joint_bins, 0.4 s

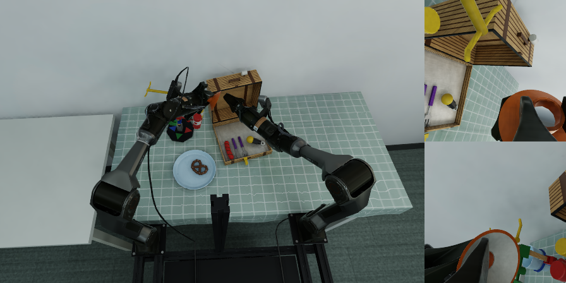R joints 29 90 -50 -18 -35 75, 394 -40 293, 80 60 -1, 25 -35 -90, 89. L joints -24 90 -84 -32 35 -47, 393 43 327, 62 -61 -50, 25 -45 86, 27. Camera -155 49 981, 50 -1 -87, -7 -100 -2

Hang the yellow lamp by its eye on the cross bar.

122 130 125 143 164 68 198 122 122 131 142 137 168 0
